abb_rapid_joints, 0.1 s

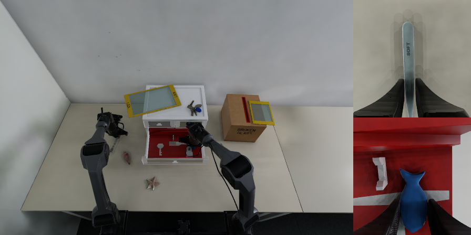R joints 32 115 -87 -8 59 39, 375 -96 102, 18 -4 -98, -7 -100 3, 29. L joints 9 131 -100 -3 60 24, 460 364 36, 8 -1 -100, -20 -98 0, 11. Camera -100 12 1055, 57 -1 -82, 1 -100 2
T_ROB_R: MoveAbsJ [32.0,114.6,-86.9,-8.4,58.9,38.7], vmax, fine, tool0;
T_ROB_R: g_MoveTo 28.6;
T_ROB_L: MoveAbsJ [9.2,130.8,-99.8,-2.9,59.5,23.7], vmax, fine, tool0;
T_ROB_L: g_MoveTo 11.0;

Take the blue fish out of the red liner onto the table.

T_ROB_R: MoveAbsJ [32.1,114.2,-88.3,-8.3,61.0,38.5], vmax, fine, tool0;
T_ROB_R: g_MoveTo 0.2;
T_ROB_L: g_MoveTo 0.0;
